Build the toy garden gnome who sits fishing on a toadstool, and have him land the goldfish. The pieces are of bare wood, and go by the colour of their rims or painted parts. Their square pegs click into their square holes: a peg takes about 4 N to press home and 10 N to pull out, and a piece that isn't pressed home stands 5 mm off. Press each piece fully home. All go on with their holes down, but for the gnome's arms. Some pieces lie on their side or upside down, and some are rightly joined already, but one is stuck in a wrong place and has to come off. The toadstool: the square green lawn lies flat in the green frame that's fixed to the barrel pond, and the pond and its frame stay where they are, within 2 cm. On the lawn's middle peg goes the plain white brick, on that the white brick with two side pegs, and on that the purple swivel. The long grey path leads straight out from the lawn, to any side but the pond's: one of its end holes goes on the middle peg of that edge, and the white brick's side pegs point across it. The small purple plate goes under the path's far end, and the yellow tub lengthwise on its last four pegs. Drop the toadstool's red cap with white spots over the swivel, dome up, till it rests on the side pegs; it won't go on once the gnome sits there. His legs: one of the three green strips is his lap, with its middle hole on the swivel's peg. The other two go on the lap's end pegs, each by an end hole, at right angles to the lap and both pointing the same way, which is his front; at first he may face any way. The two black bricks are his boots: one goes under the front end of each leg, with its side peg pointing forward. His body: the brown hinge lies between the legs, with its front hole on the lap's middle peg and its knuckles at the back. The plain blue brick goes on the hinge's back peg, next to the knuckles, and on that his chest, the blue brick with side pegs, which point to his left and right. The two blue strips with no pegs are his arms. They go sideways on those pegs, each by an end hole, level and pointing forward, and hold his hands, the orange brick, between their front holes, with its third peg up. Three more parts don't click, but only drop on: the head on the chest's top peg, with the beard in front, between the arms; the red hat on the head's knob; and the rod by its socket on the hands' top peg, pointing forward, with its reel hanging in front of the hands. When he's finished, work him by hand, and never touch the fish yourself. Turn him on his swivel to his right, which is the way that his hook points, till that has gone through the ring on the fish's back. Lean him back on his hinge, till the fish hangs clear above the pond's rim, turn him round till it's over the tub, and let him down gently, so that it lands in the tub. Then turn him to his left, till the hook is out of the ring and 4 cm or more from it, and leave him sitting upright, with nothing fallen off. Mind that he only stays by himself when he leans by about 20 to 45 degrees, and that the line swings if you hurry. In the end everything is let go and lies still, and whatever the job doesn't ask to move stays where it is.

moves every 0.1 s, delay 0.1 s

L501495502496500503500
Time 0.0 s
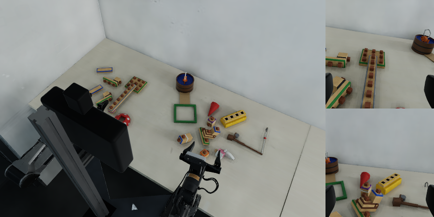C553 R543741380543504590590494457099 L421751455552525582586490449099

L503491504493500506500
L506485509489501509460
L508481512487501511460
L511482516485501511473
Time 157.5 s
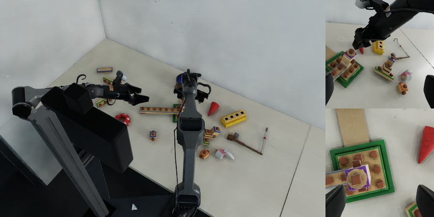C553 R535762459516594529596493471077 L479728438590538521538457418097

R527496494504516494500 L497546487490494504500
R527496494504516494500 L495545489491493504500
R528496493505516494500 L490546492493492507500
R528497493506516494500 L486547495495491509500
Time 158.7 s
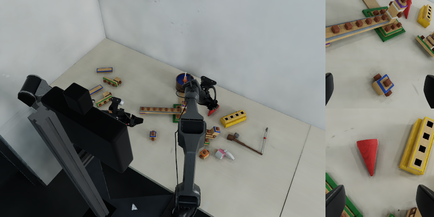C553 R555763453547584529568487428077 L465765434572559537567457439097

R528503490510515493500 L466535509505493515500
R526504490509514494500 L467532509505493514500
R527509489510514494500 L464530512507493515500
R529514487511514494500 L462528513508493516500
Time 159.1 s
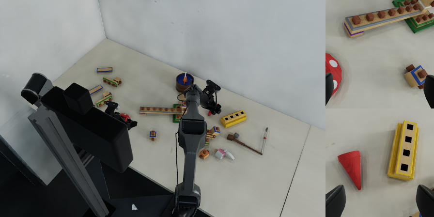C553 R562765451556578528556490418077 L456774437560566546577470444097

R526514488510512495500 L467523512507495513500
R522517489508510496500 L472519512508496512500
R518519491506507497500 L478514510508497511500
R516522491503505498500 L481512509507498510500
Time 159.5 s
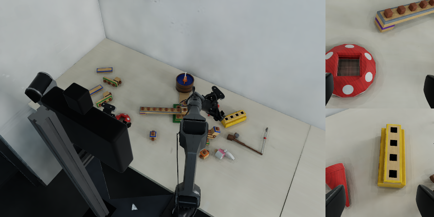C553 R568770447563572529545497411077 L447780441548569555583484447097

R515522491502505498500 L483510509506498508500
R513520491501504498500 L484509508505499507500
R510514493500503498500 L488507505504500506500
R510511495 L490508504502499505500
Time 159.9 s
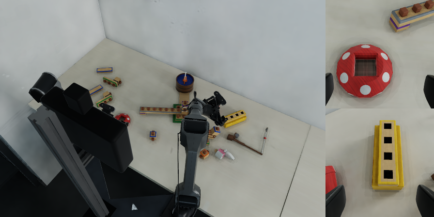C553 R571776446564571530541501409077 L443781443541569560586493449097

R511510497 L492508505501498505500
R512510498 L492509506501497505500
R512510498 L492509505501496505500
R511510499 L494508504500497504500
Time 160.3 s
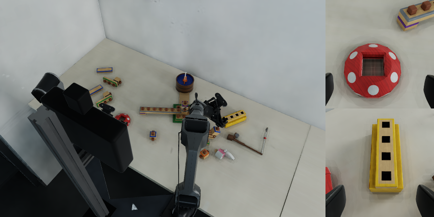C553 R573779446564571530541501409077 L441783445537569562587497451098

R511508500 L496507504500497504500
R509505500 L497505503500498503500
R508502499 L499504501
R507501499 L499504500
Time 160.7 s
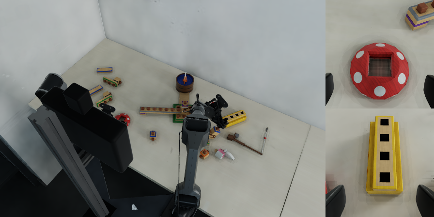C553 R574781446564571529541500409077 L440784446533570563589500454098

R506501499 L499503499
R506501499 L499503498
R506501499 L500503498
R505500498 L499503499
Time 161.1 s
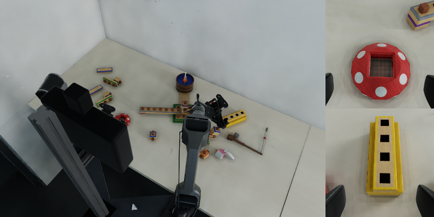C553 R575781446564571529541500409077 L440784446532570564589501455098

R504500498 L499502499
R502500498
hold
hold
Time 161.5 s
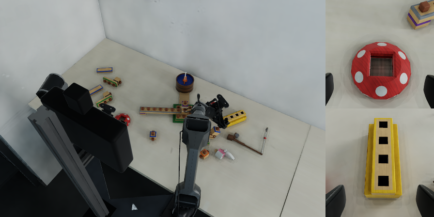C553 R575781446565570529541500409077 L440785446532570564589501455098

hold
hold
hold
hold
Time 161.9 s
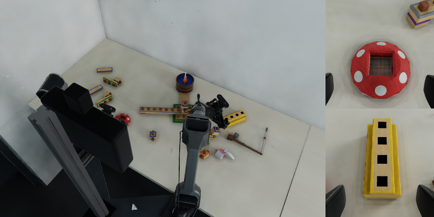C553 R576781446565570529540500409077 L440785446532571563589501454098

hold
R506505503 L505509508
R512511505 L510519515500501500500
R517515507 L511518514
R518516509 L510513508
R515515510 L506508506
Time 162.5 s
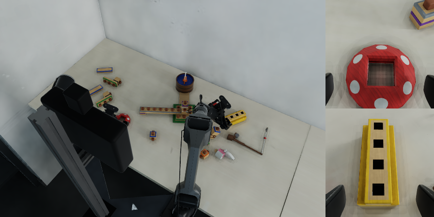C553 R580785446566570527539498408077 L442790450532571563589501454098

R512514510 L504506507
R510513510 L504505507
R510512510 L505505507
R507509508 L506505508
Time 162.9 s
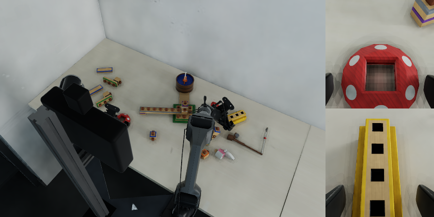C553 R585790448566570527539498408077 L443793451532572562588502453098

R505505507 L507504509501499497500
R501502505 L508501508502499497500
R500500505 L508498507502500497500
R499500504501499501460 L507497506503500497460
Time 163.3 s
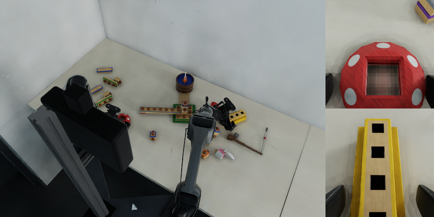C553 R586792449566570527539498408077 L443796452531573561588502453098

R499500504501499501460 L506496505502499497460
R499500503501499501460 L506495504502499497460
R498500503501500501460 L505496504502499498460
R498500502501500501460 L505496504502499498460
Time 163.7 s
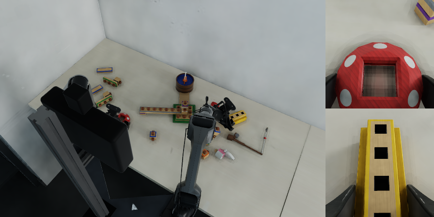C553 R587792449566570527539498408052 L443796453532572561588501453086

R499500502501500501460 L505496503
R499495501 L503492503
R499490501 L501488502
R499480501 L500480501
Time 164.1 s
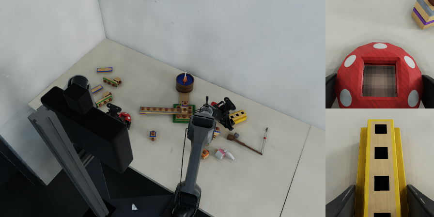C553 R587792450566570527539499408052 L445794454533571562588501453086

R499471500 L499474500
R500473500 L498482498
R501480500 L498493497
R502488498 L499500497
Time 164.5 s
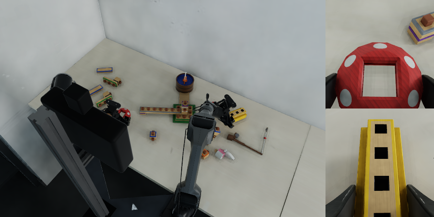C553 R586787451564571528540501408052 L445787455532570564588502453086

R502492497 L501500497
R502492497 L501500497
R502492498 L501500497
R502493498 L501500498
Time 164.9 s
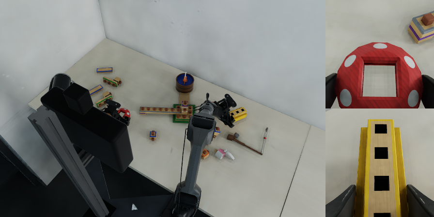C553 R586786450565571528540500408052 L444787454532570563588501453086

R501495499
R500497500
hold
hold
